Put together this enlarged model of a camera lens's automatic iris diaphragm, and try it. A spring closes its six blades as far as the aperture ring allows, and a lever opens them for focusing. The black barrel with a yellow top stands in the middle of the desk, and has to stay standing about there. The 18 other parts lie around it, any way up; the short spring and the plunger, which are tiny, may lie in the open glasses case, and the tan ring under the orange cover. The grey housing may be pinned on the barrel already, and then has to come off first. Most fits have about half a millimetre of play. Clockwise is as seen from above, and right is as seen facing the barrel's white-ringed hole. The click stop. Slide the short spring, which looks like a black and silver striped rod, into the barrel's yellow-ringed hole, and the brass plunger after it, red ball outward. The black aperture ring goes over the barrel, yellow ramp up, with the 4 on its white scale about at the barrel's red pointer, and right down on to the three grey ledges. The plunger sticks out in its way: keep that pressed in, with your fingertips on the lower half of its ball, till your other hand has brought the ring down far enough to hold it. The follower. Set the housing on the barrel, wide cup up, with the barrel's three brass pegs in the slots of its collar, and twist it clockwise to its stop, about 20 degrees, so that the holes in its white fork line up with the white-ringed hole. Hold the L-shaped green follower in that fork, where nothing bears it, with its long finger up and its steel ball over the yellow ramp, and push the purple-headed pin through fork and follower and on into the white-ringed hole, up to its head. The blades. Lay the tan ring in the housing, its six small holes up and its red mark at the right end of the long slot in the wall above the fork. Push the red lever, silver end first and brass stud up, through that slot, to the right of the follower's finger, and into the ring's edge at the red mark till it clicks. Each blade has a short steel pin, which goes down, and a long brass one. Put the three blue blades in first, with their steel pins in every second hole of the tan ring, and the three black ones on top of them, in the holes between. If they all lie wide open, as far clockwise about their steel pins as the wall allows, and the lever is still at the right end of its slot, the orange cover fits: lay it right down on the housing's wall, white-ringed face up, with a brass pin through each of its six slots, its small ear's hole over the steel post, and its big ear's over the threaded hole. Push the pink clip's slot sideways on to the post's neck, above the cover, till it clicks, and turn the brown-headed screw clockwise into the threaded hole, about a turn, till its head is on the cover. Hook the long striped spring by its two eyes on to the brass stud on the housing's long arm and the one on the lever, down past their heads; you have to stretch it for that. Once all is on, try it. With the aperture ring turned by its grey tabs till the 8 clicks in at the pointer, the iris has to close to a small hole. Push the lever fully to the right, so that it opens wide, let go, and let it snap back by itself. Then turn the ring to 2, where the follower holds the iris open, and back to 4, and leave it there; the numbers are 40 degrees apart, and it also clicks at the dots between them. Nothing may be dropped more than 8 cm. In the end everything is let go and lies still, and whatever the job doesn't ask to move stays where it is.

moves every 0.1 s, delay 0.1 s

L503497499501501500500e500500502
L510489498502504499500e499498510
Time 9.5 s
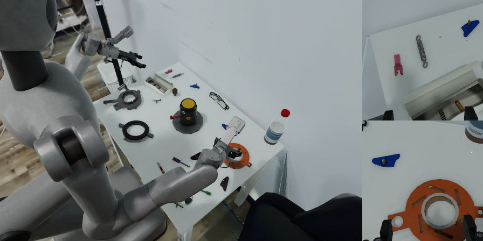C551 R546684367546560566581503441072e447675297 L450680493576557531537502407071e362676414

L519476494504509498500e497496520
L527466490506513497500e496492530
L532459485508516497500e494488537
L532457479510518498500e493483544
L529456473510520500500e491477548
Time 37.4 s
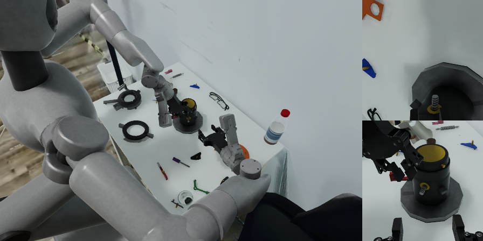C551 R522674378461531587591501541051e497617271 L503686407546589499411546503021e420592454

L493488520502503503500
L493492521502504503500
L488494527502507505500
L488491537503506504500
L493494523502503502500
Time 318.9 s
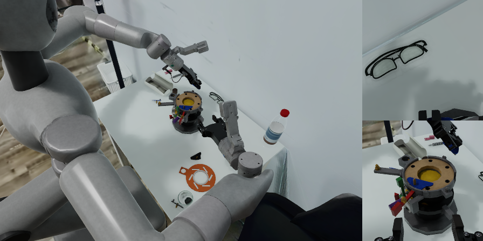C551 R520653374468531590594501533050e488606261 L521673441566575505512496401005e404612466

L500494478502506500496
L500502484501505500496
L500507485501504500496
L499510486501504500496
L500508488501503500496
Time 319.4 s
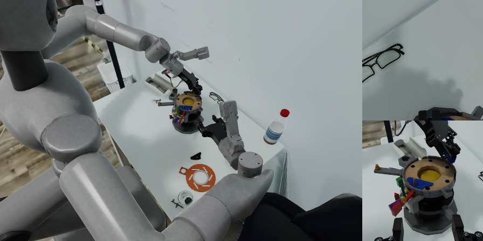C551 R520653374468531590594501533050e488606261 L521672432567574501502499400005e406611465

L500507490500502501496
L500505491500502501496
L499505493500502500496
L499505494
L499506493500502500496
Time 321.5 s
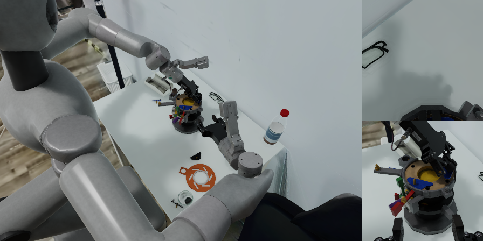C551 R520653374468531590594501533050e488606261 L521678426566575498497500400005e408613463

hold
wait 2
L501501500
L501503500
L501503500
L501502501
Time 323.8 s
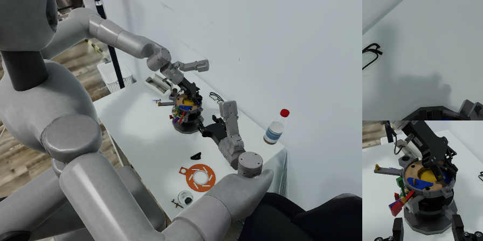C551 R520653374468531590594501533050e488606261 L521681425567574493490500401005e408613463

hold
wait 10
L500501501500500500514
L500501501500500500509
L499500500500500500506
hold
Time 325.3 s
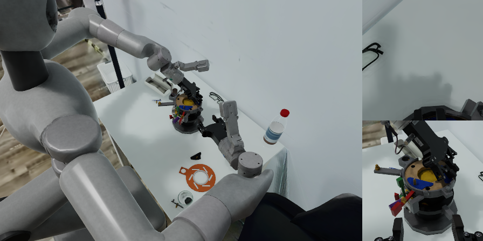C551 R520653374468531590594501533050e488606261 L521681426566575493489501401014e408613463

hold
hold
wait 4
L501489500
L501478500
L492467505499502496537
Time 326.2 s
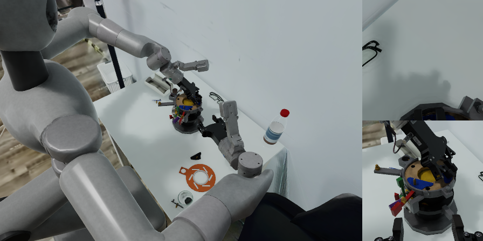C551 R520653374468531590594501533050e488606261 L521680426565575493489500401014e406612464

L482464509498504494537
L475472514498505493525
L473478513498506492507
L472485513498506493500
L471488514498506494500
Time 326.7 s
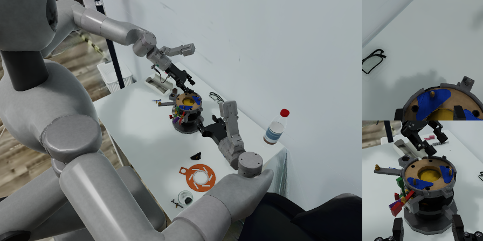C551 R520653374468531590594501533050e488606261 L510666430572567484480499402050e390608471

L469489514497506494500
L470490514497506494500
L470492514498506494500
L468493515498506493500
L469494514497506493500e459505496
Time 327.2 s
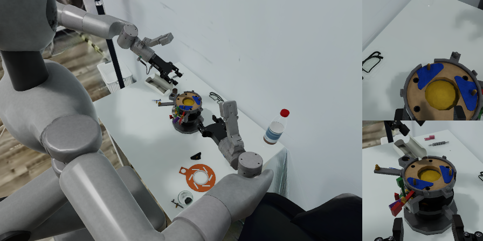C551 R520653374468531590594501533050e488606261 L494660437577557472468497405050e368607473

L469497515497506494500
L469495515497506493500
L470495515498505493500
L468500515498506494500
L468502515497506494500
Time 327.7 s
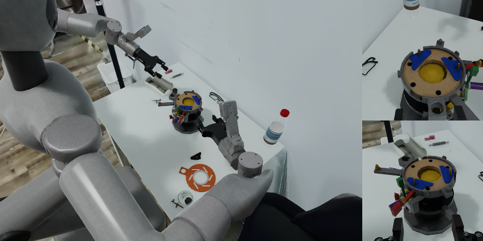C551 R520653374468531590594501533050e488606261 L478657443580545460455498410050e350608470

L471503516497505495500
L481503510499503497500
L485504508499502497500
L484504506498503497500
L485506508499503498500
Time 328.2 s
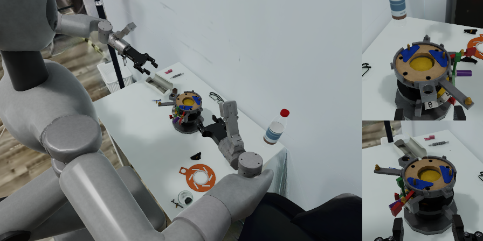C551 R520653374468531590594501533050e488606261 L467657448579536451448499415050e341608467

L488504506500502498500
L490504505499502499500
L492503504499502499500
L494503503
L493503502500501499500
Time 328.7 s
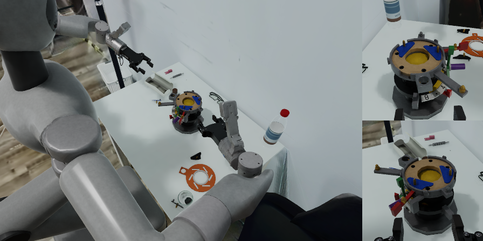C551 R520653374468531590594501533050e488606261 L462658451579533448445500417050e339608466

L493503503
L493503503499501499500
L495502502
L497503501
hold
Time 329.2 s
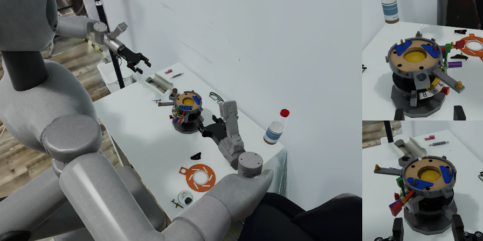C551 R520653374468531590594501533050e488606261 L459659452579531447444500417050e338608465

hold
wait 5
R504487507499500499472 L491500513
R507474513499501499472 L482500524
R507465518500500499482 L480499531
R504479511 L489499519
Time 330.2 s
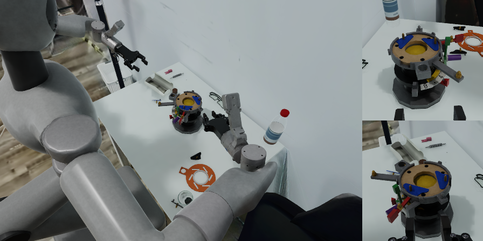C551 R522647377469533589595501532025e489605261 L454659458578531446443500418050e337608465

R501483517499501499500 L489499519
R499483525496502499500 L483498524
R496477532496501498500 L480498532
R497485520 L489499519
R493492522498501499500 L498499507
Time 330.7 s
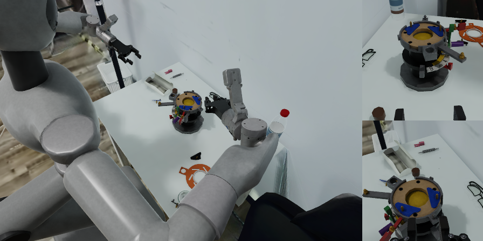C551 R523638387472537588596502529023e493605265 L446659469578531446443500418050e336607464

R491497530495503499500 L501498500
R485495537494502499500 L501498500
R490496522497501499500 L501498500
R489500521497500499500 L501498500
R489505528495503499500 L501498500
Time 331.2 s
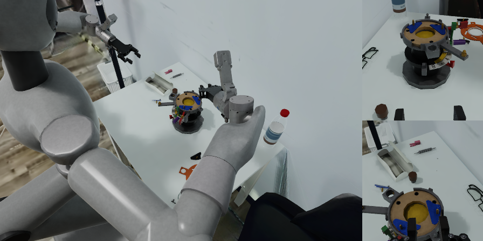C551 R520637399477545586597503524023e498604271 L446659470578531447444500417050e335607464

R481505535494502499500
R486502522497500499500
R487504521497501499500
R487510526495503499500
R478512531494501499500
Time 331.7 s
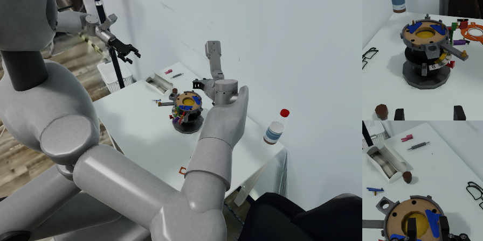C551 R515640412483552583598503518023e503603279 L446659470578531447444500417050e335607464

R486507520496501499500
R486508519496501499500
R485513524495503499500
R478516529495501499500
R484511518496500500500
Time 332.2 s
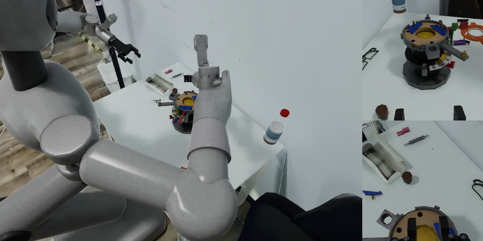C551 R508646424488560579599503512023e508603291 L446659470579531447444500417050e335607464

R486513517496501500500
R487518522495503499500
R478522526494502499500
R485515516496501500500
R485516515496500500500
